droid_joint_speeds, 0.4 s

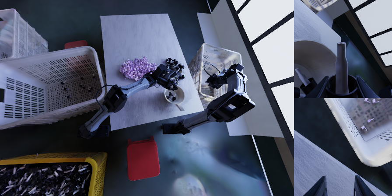R joints -41 111 91 -52 -8 7, 349 -583 118, 33 -10 -94, -70 -70 -17, 32. L joints -52 149 127 -5 53 -38, 294 -287 137, -30 -91 -28, -55 -7 83, 29. Camera 31 -11 745, 29 -10 -95, -3 -100 9

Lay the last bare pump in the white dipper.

[0.18, -0.25, -0.10, -0.28, -0.12, 0.04, 0.68, 0.00, 0.00, 0.00, 0.00, 0.00, 0.00, 1.00]
